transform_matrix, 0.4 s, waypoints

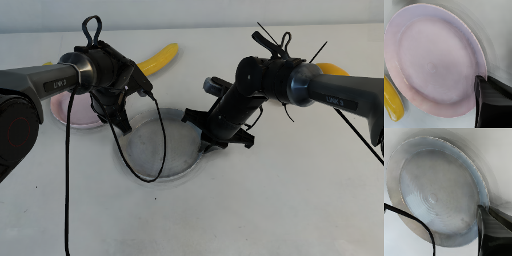R 386 41 21, 7 41 -91, -17 -89 -41, 3. L 470 253 23, 31 27 -91, -71 -58 -41, 4. Camera 1 42 564, 62 3 -78, 1 -100 -4
right matrix: 0.984 -0.167 0.068 0.386 -0.180 -0.895 0.409 0.041 -0.008 -0.414 -0.910 0.021; gripper: 0.003
left matrix: 0.636 -0.706 0.312 0.470 -0.772 -0.578 0.265 0.253 -0.007 -0.409 -0.912 0.023; gripper: 0.004

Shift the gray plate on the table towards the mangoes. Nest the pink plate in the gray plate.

right matrix: 0.984 -0.167 0.065 0.385 -0.179 -0.896 0.406 0.025 -0.010 -0.411 -0.911 0.040; gripper: 0.000
left matrix: 0.632 -0.709 0.313 0.468 -0.775 -0.572 0.269 0.249 -0.012 -0.412 -0.911 0.030; gripper: 0.000
